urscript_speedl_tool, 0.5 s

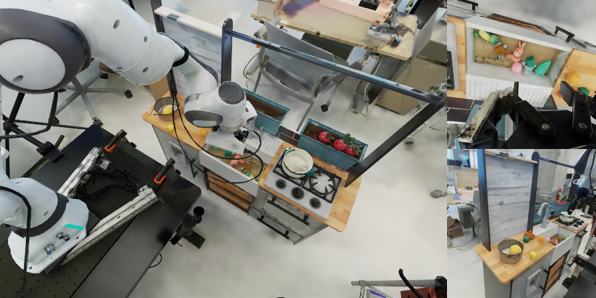R 27 740 507, 2 97 23, -95 -5 31, 68. Camera 926, 0 85 53, 100 0 0

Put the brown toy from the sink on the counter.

speedl(in_tool([0.026, -0.069, 0.095, 0.00, 0.01, 0.00]), a=5)
rq_move(58)
